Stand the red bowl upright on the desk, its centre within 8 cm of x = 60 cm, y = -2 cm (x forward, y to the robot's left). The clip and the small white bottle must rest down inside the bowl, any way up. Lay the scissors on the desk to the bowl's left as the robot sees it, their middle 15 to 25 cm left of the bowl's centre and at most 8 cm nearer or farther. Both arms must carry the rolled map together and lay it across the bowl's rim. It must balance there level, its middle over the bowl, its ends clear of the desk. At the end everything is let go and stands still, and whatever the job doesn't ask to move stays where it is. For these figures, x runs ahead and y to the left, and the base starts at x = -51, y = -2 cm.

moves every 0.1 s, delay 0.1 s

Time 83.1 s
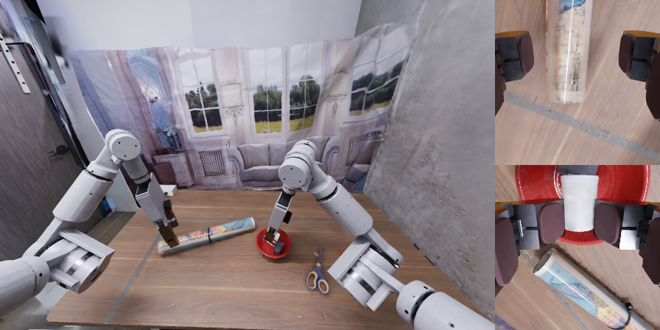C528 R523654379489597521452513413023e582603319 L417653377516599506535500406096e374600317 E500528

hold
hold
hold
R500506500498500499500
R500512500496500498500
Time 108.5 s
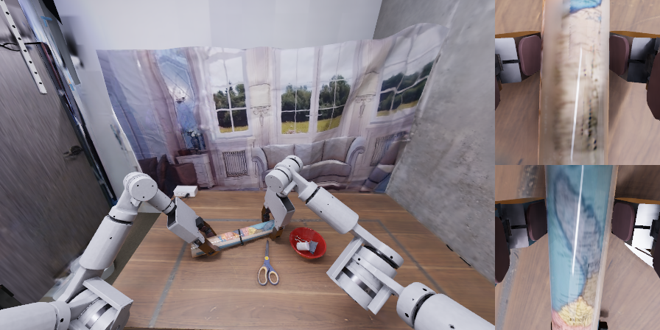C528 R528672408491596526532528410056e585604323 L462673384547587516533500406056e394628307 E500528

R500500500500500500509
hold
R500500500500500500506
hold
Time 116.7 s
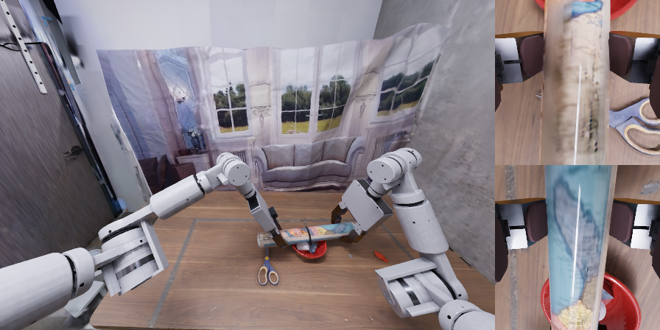C528 R607659392497596528514528405051e621619314 L538658382549587507514500401050e423588326 E500528

R500501500500501500540 L500500500500501500540
R499500500500500500527 L500500500500500500527
R499499500500500500514 L500500500500500500513
R500499500500500500505
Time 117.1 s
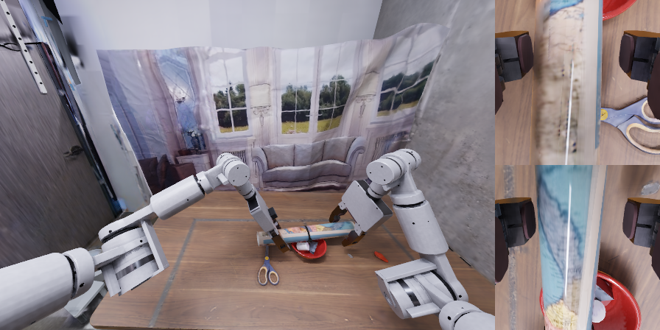C528 R607659392497596527514528405099e621619314 L538659382549587507514500401098e423588326 E500528

hold
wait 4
R505482501 L495482499
R510465501 L489464498
R515457502 L486457498
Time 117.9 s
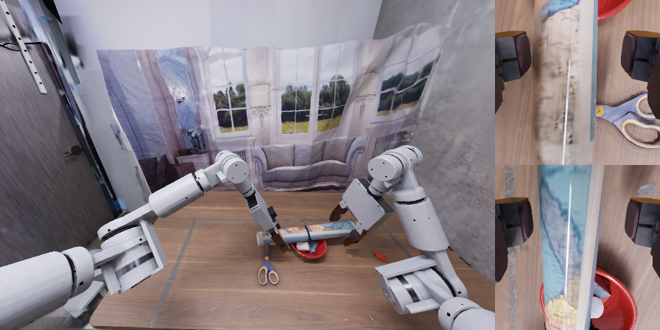C528 R608655392497596527514527405101e622616316 L536655381549587506513499401101e422587327 E500528

R517459500 L483459496
R520460499 L480461494
R521461497 L478461492
R513477498 L487477496
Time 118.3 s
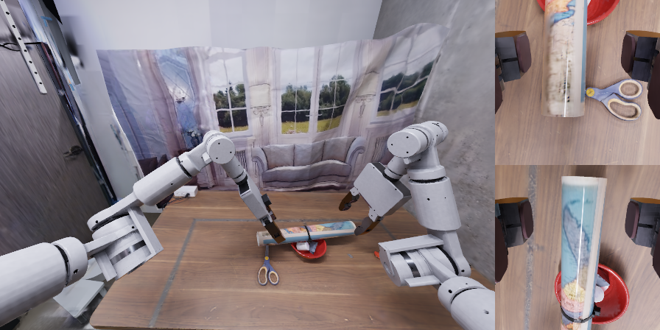C528 R616638391497596527514527405101e624605322 L529638378549587506513500401101e417581329 E500528

R504492501 L497493500
hold
hold
hold
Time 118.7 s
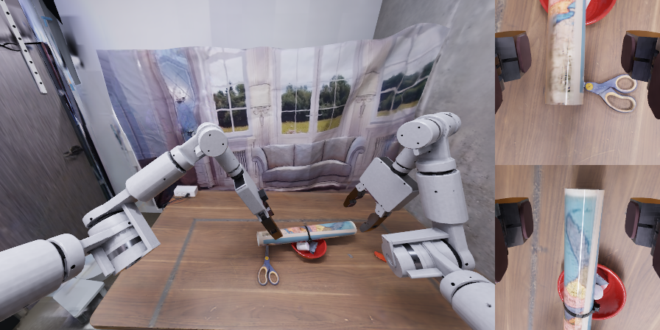C528 R618635391497596527514527405101e626601324 L527634378549587507513500401101e415579330 E500528

hold
hold
hold
hold
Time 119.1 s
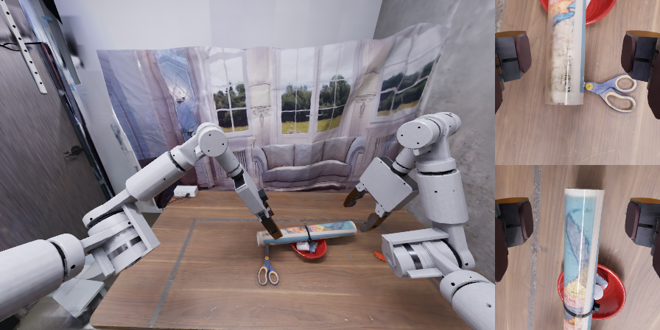C528 R618635391497596527514527405101e626601324 L527634378549587507513500401101e415579330 E500528

hold
hold
hold
hold
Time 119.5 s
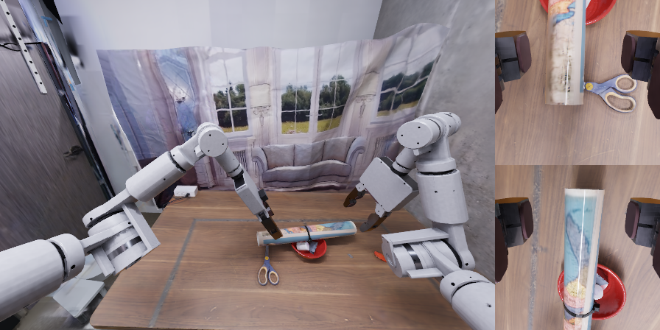C528 R618635391497596527514527405101e626601324 L527634378549587507513500401101e415579330 E500528

hold
hold
hold
hold
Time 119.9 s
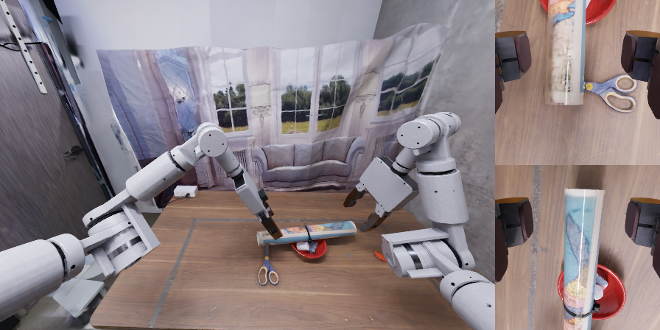C528 R618635391497596527514527405101e626601324 L527634378549587507513500401101e415579330 E500528

hold
hold
hold
hold
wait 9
done
